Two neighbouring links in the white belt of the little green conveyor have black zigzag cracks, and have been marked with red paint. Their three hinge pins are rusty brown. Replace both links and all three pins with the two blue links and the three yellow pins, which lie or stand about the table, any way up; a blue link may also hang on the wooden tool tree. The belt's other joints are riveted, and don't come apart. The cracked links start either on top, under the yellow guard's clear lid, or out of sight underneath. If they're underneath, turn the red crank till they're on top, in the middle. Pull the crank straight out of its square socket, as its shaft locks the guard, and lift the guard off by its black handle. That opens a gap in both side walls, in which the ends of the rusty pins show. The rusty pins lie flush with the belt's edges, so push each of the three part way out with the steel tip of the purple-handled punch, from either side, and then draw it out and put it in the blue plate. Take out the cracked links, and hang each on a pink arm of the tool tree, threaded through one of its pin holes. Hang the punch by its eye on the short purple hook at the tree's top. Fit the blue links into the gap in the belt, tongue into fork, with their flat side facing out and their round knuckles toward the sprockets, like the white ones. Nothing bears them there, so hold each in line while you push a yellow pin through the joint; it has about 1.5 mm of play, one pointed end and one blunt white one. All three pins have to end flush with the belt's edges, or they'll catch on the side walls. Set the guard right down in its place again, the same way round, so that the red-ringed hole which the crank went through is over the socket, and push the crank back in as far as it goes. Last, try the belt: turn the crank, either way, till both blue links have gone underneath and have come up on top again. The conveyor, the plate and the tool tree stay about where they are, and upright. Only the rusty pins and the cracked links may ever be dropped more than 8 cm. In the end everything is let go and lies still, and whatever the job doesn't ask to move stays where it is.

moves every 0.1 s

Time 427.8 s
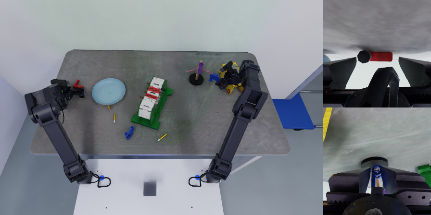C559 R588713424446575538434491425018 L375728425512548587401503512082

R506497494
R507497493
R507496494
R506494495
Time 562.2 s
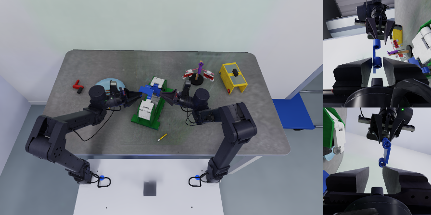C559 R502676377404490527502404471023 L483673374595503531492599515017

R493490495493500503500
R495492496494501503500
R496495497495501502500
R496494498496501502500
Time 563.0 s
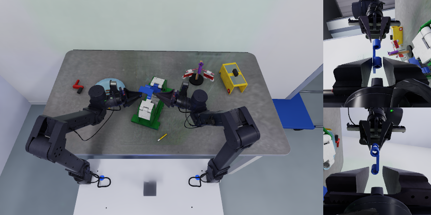C559 R499672373405489528506402482023 L483673374595503530492599515017

R500498501
R500498501
R500499502
R500499502
hold
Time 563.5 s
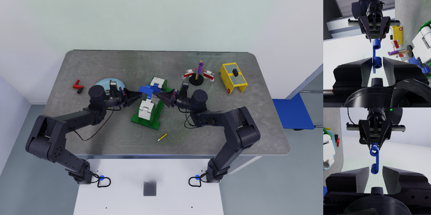C559 R499672374405489529506402482023 L483673374595503530492598516017

hold
hold
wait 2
R493498502
R487498504
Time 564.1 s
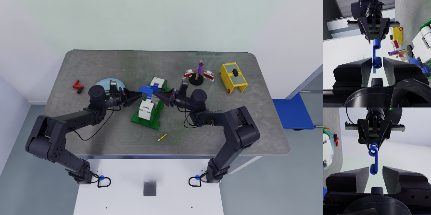C559 R497671374405488529507402482023 L483673374595503530492598516017

R487499505
R493501503
R494501502
R493501503
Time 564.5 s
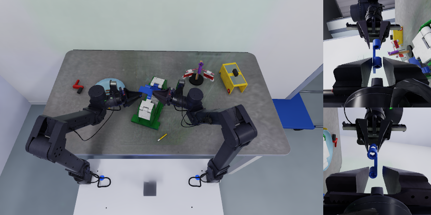C559 R494671375405488529507402482023 L483673374595503530492598516017

R493501503
R493500503
R493500503
R494501503
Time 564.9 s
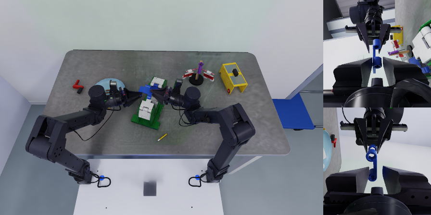C559 R491670376405488529507402482023 L483673374595503530492598516017

R496502501
R498502500
R500501500501500499477
R500501501501500499477
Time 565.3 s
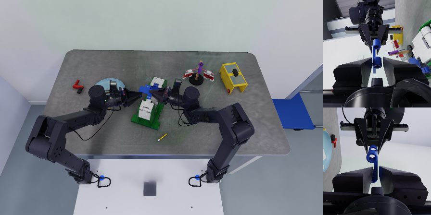C559 R490671376405489529507402483008 L483673374595502530492598516017

R500501501501500500490
R500500500501500500495
R501500500501500500495
R501500500500500500495
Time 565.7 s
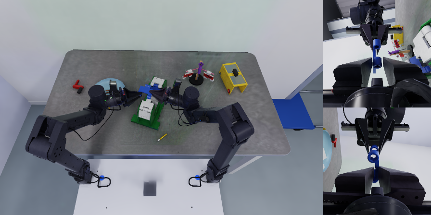C559 R490671376405488529507402482006 L483673374595502530492598516017

hold
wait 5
L499501500499500500527
L499501500500500500527
L499500500501500500518
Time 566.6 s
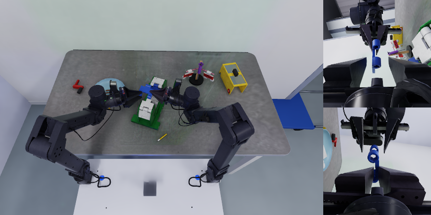C559 R491671377405488529506402482006 L483673374595503531492599515041

hold
hold
hold
hold
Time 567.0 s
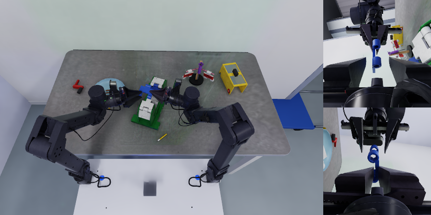C559 R490671377405488529506402482006 L482673374595502530492598516043

hold
hold
L489500497
L478500494
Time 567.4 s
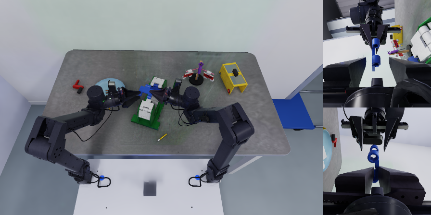C559 R490671377405488529506402482006 L480673374595502531492598516043

L476502489501501502500
L479505486502502505500
L493515484505504510485
L506522483507505515485
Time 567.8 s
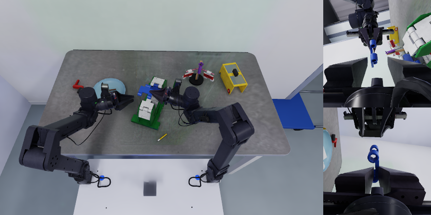C559 R490671377405488529507402482006 L474676368595509528485597521033

L513526483508506518492
L513526485509505518500
L512526485510505519500
L512526485510505519500
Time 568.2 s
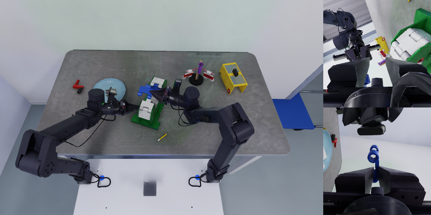C559 R490671377405488529507402482006 L479685362593528522466588533029

L512525486510505519500
L512525486510505518500
L511524486510505518500
L511523487510504518500
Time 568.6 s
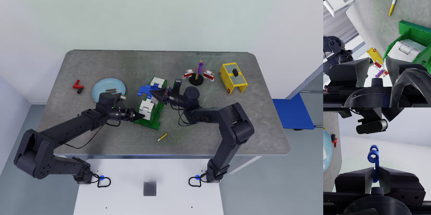C559 R490671377405488529507402482006 L485694356587546519450573546029

R502503507493500501495 L511523487510504519500
R505506513486500502495 L511523487510504519500
R507511518481500502495 L510524487510505518500
R507515517480499502495 L510524487510505518500
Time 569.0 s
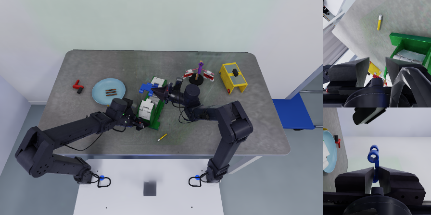C559 R492673382406491532509400498006 L490703350575563519440554559029

R506518516480499503495 L510523488510504518500
R506521516480499503495 L510522488510504518500
R506523514482499503495 L509522488510504518500
R506524513484500502495 L509523488510504518500
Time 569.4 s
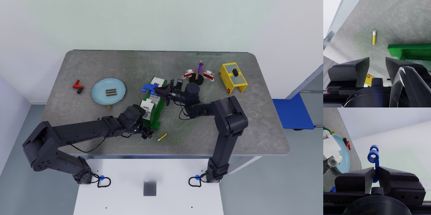C559 R494681388406496533512403522006 L495712344561576522435532569029

R503514507491500502495 L505514494507502512500
R503512506493500502495 L504511495506501511500
R503513506493499502495 L505512494506501511500
R503516506492499501495 L505514492506502511500
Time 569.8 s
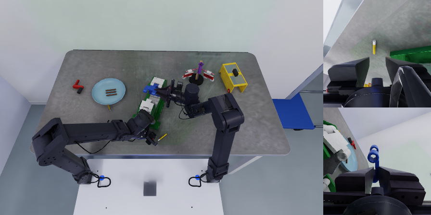C559 R495687391406498534514406532006 L497717341551582526435517574029

R502509503496499501495 L502508497504501507500
R502507503497500501495 L502505498504500506500
R502507504497500501495 L502505497504500506500
R502508504496500501495 L502507496503501506500
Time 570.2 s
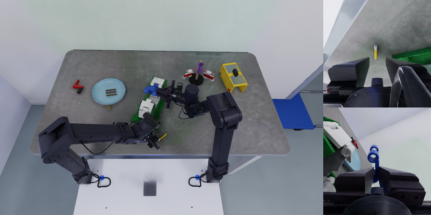C559 R496689392406499534515408537006 L499720339545585528436509576029

R502508503496500501495 L502506498503500506500
R502507502496499501495 L502505497503500506500
R502507502497499500495 L501505497503500505500
R502507502497500500495 L501506497503500505500
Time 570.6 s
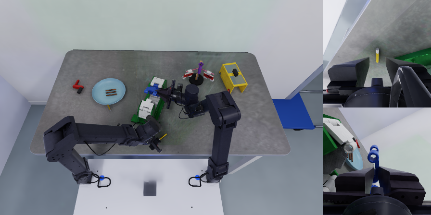C559 R496691393406499534515410540006 L500722337541586530437503577029

R501506501 L500503499502500504500
R501505501
R501503501 L498500501
R501502501
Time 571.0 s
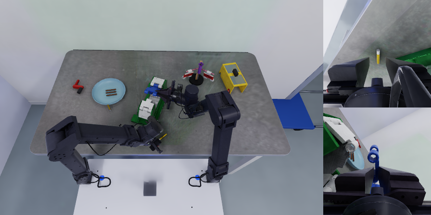C559 R496692393406500534515410541006 L500723337539587531437501578029

R501502501
R501502501
hold
hold
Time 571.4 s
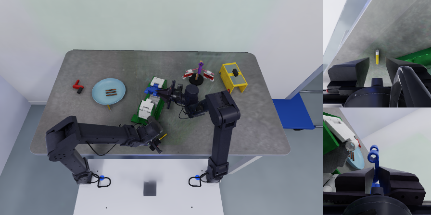C559 R496693394406500535515410542006 L500723337538587532437500577029

hold
hold
L504506503
L507513505
L509515507
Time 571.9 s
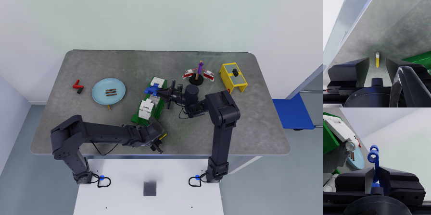C559 R497693394406500535515410542006 L501727338537588531436499577029

L509514508
L508510507
L506507504
L505505503
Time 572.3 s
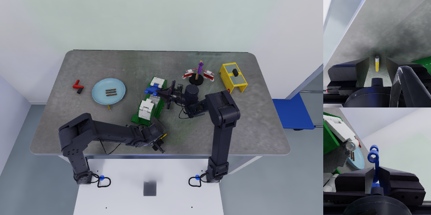C559 R497693394406500535515410542006 L503731340537587532436499577029

L504505503
L503503502
L501501502
L499502501499500500471
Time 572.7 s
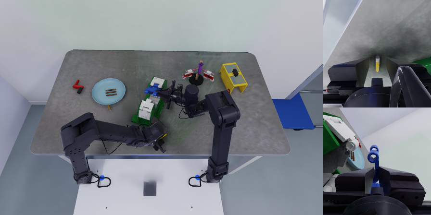C559 R497693394406500535515410542006 L504731341538587532436499577021

L499502500499500500471
L499501500500500500486
L499501500500500500493
L499501500500500500493
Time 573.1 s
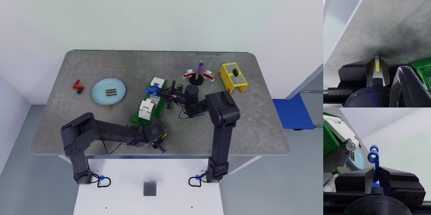C559 R497693394406500535515410542006 L504731341538587532436500577007

L499501500500500500493
hold
hold
L498493499
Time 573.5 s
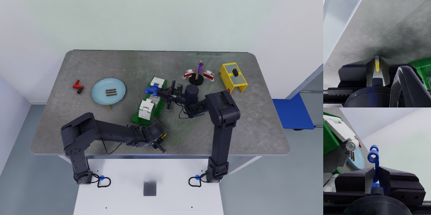C559 R497693394406500535515410542006 L504731341538587532436500577007

L498485499
L500478500
L503475501
L503484501
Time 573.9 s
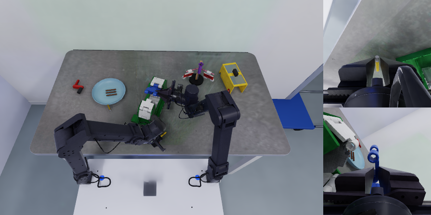C559 R497693394406500535515410542006 L503725340538587532436500577007

L502493500
L502497500
L503496501
L503496501
L503496501
L503497501
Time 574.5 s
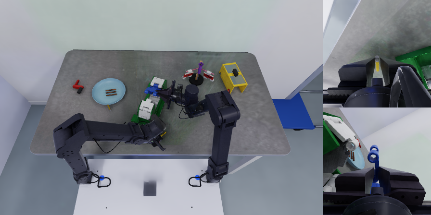C559 R497693394406500535515410542006 L503724340537587531436500577007

L503497500
L502498500
hold
hold
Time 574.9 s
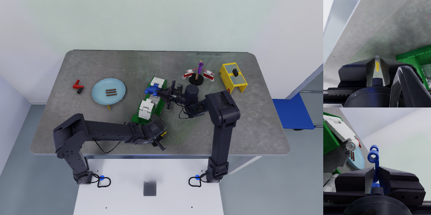C559 R497693394406500535515410542006 L504724341538587532436500577007

hold
L490495503501504500493
L480489507502508500493
L474487509503511501493
L473489506502512502493
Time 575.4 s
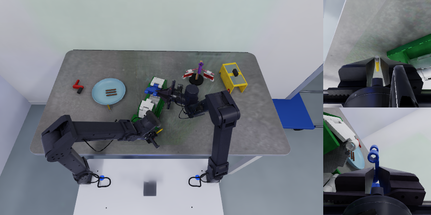C559 R497693394406500535515410542006 L497719344541585532443497582007

L472490505502513503493
L472490505502513502493
L473490505502513502493
L473490504502513502493
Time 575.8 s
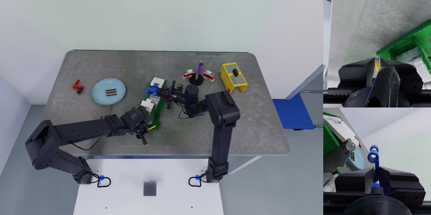C559 R497693394406500535515410542006 L486714347544585529454493589007

L473490504502513502493
L473490504502514502493
L474490504501514502493
L475489504501514501493
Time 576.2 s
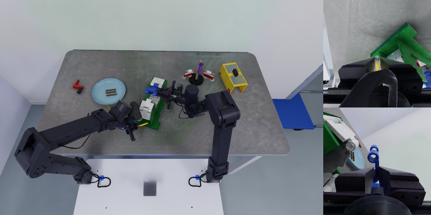C559 R497693394406500535515410542006 L476709350546585526467489594007

L476487506502514501493
L477487506502515500493
L478487507502515500493
L479487508501515500493
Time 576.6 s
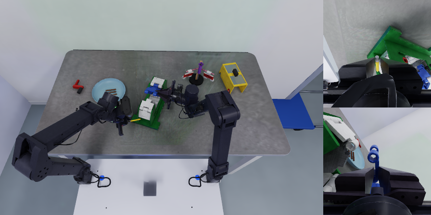C559 R497693394406500535515411542006 L466703355549584522482485597007

L480488509501515500493
L480488509501515500493
L481488510501515500493
L482488511501515500493
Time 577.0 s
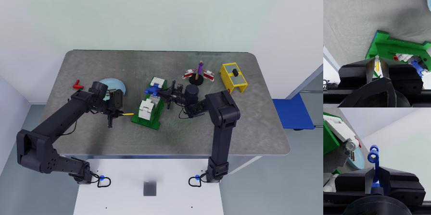C559 R497693394406500535515411542006 L458698362550585518498481598007

L482488511501515499493
L483488511501515499493
L485488512501515499493
L487489514501515499493
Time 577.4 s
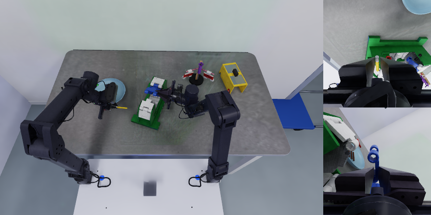C559 R497693394406500535515411542006 L450693370551585513514476596007

L492490517500514498493
L497492519499512498493
L505495520499510498493
L510498520499508498493
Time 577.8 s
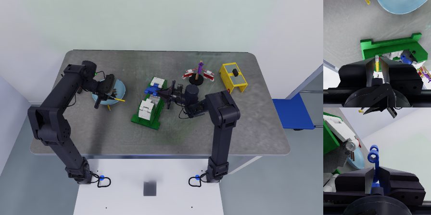C559 R497693394406500535515411542006 L448691380551585509527473592007

L516501519498505497493
L519502518497503497493
L521503517496502497493
L522504517496501497493
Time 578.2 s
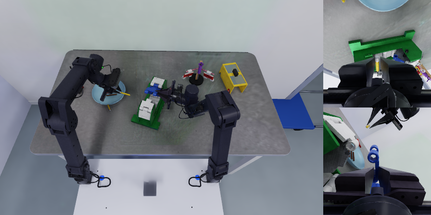C559 R497693394406500535515411542006 L455691390552585508531472591007

L522506516496500498493
L522506517496500498493
L521506518497500498493
L519506517496500499493
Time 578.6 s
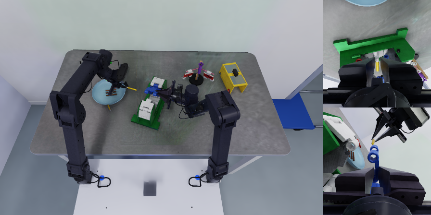C559 R497693394406500535515411542006 L462693400553584508532471590007

L512505508496500499493
L510506506496500500493
L511505508496500500493
L513507508496500499493
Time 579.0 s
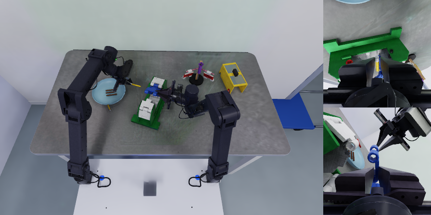C559 R497693394406500535515411542006 L467693405553584508532471590007

L508507501495500499493
L505505501496500500493
L506504502496500500493
L507506502496500499493
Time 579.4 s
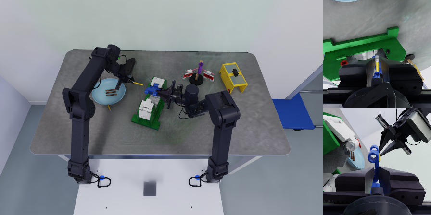C559 R497693394406500535515411542006 L469694408553584508532471590007

L506507500496500499493
L505506500496500499493
L506505500496501499493
L506505500496500500493
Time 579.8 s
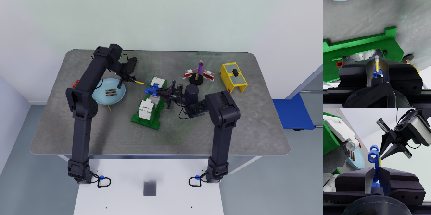C559 R497693394406500535515411542006 L471694411554584508532471590007

L504505498495500500493
L502505496496500500493
L500506494496500500493
L500505495496500499493
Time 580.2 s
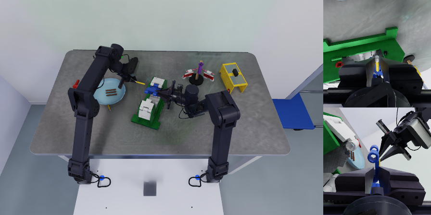C559 R497693394406500535515411542006 L472696411553585507532472591007

L501502496497500499493
L501501496497500499493
L501502496497500499493
L501502497
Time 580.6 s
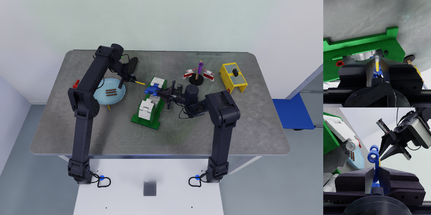C559 R497693394406500535515411542006 L472695410553584506532473591007

L501502498
hold
hold
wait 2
R499506498495499502495 L500510500
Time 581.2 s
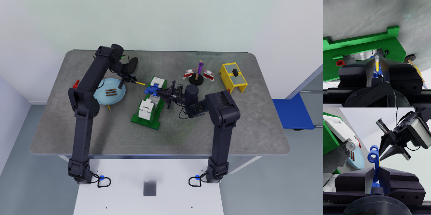C559 R496693394406500534516411543006 L472697409554584504532475591007

R499512497490498504495 L500519500
R499514496488498505495 L501520502
R499511497489499505495 L502513504503500499493
R499508498491499504495 L502509504503500499493
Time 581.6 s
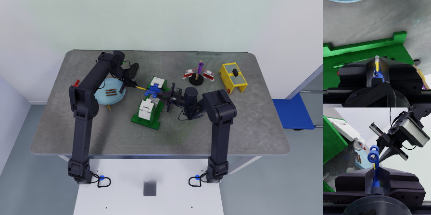C559 R496698393406500533519419555006 L472705409553584503532477592007

R500505498495500503495 L502503503
R500502498 L502502503
L501502502
L501504502
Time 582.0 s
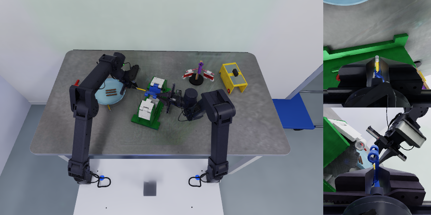C559 R496699392405499533520420557006 L472708409554584503532477592007

L501503502
L502503502
L502503502
L502500502
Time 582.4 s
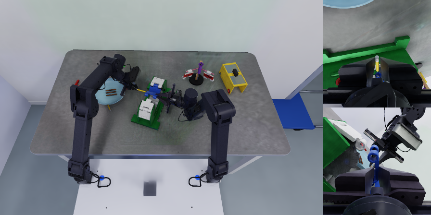C559 R496699392406499533521421557006 L472711409554584503532476592007

L501497502
L501496501
L501496501
L502496502
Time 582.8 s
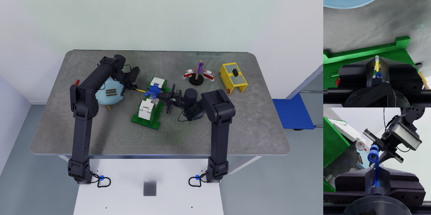C559 R496699392406499533521421557006 L472711409554584503532476592007

L502496502
L501496501
L501497501
hold
